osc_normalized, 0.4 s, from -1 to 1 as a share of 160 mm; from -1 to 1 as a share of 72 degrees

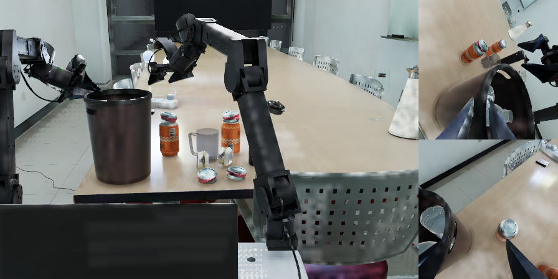R 482 -4 271, 49 60 -63, 74 -67 -7, 77. L 438 190 244, 37 -80 -46, -41 -59 70, 19. Camera -854 -151 488, 96 0 -29, 0 -100 -1

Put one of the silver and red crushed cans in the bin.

[0.232, -0.208, -0.448, -0.045, 0.004, -0.186, -0.90, 0.000, 0.000, 0.000, 0.000, 0.000, 0.000, 0.67]
